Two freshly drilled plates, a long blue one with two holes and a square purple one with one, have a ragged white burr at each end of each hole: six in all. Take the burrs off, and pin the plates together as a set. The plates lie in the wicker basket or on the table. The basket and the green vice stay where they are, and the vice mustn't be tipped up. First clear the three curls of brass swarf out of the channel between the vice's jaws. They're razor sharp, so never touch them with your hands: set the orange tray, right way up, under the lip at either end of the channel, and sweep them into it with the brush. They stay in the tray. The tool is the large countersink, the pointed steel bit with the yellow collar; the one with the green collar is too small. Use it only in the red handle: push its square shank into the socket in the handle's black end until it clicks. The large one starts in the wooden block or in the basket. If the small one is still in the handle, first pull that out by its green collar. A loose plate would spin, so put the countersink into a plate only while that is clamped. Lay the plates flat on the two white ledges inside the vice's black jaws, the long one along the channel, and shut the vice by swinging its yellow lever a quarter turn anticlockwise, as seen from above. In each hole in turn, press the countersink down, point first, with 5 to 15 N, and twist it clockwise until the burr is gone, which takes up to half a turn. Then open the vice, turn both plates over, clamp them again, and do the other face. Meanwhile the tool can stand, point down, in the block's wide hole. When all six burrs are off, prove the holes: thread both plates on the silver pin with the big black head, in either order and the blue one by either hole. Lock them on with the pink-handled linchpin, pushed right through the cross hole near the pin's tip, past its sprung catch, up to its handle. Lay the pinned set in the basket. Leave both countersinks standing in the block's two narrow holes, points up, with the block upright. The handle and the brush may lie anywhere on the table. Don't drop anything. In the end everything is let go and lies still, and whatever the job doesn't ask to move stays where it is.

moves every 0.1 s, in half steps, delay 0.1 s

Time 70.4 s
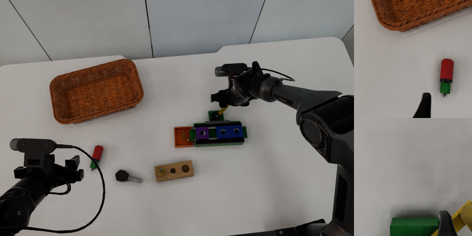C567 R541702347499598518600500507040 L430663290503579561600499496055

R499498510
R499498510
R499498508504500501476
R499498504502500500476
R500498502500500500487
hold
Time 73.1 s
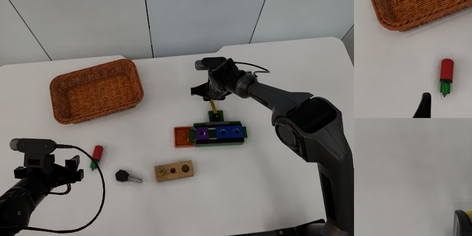C567 R526701352499598521600500505017 L430663290503579561600499496055

R459500466
R462500466
R470500469
R475500474
R481500479
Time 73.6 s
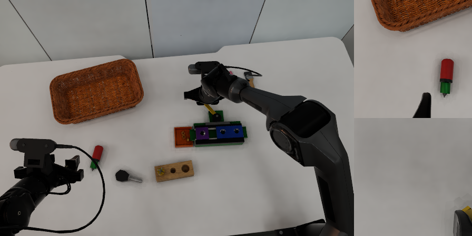C567 R521702348499598520600500504017 L430663290503579561600499496055

R484500484
R486498486
R486498488
R486498488
R487498490
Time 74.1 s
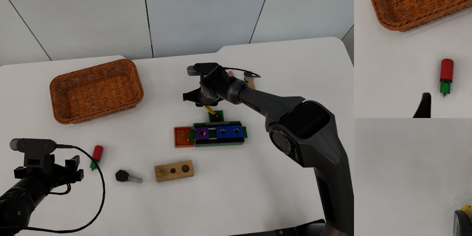C567 R520702347499598520600500505017 L430663290503579561600499496055

R489498494
R492498499
R496498501
R497498504
R497498504
R497498504
R498498502
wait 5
R500498502502498500523
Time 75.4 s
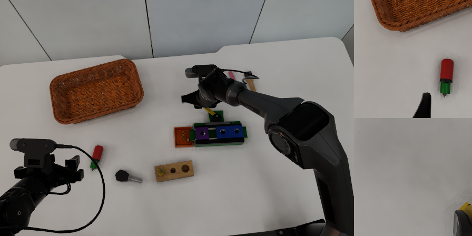C567 R519702346499598520600500506017 L430663290503579561600499496055

R498498502502498500523
R504500501500500500513
R516504500
R518504501497502495500
R514504498
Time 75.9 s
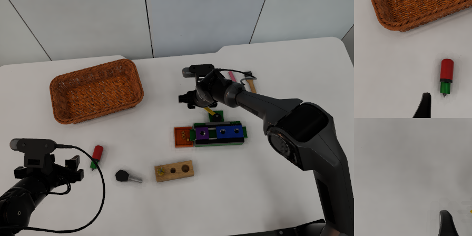C567 R517701346497597522600502507039 L430663290503579561600499496055

R514504498
R512494498 L503510505492502501485
R510484497 L507522509484504500485
R507466497 L515552518465510501491
R505452495 L525578524449514501500
R503458496498500500500 L529604522437516503500
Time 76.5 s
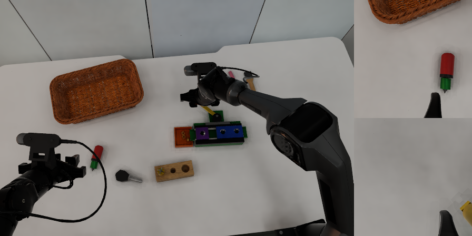C567 R518697346498598522600501507039 L431670293505588548600499492040

R501468496 L528616516430516506500
R498484498 L523618505432514510500
R498492502 L519616497437512513500
R495494503 L511584492456508512500
R495494503 L507552491471506508500
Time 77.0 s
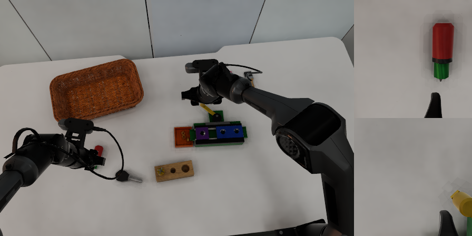C567 R519694345499598520600500507039 L435694295502600506599499483040

R495494503 L503522492485502504500
R495494505 L503506496492502503500
R495494505 L503500496
R497494504 L503500496
L503500496
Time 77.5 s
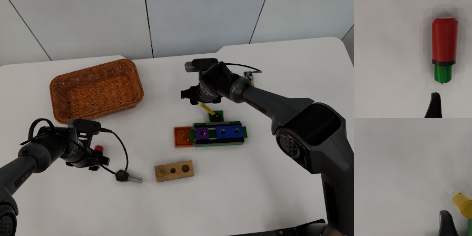C567 R519693346498598521600501507039 L435696295500600502598500482040

L503500496
hold
hold
hold
hold
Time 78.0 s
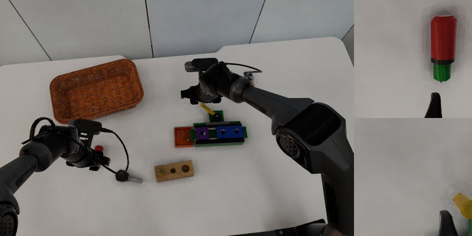C567 R518693346498598521600501507039 L436696294500600500598500482040

hold
L498508502
L493516503
L487534506
L480548511
L482556514
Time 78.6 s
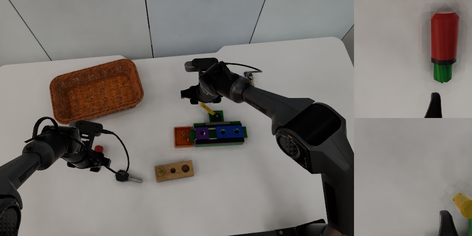C567 R518693346498598521600501507039 L435699294500600498598500482040

L486556510
L493550507
L496546501
L496534499
L496524499
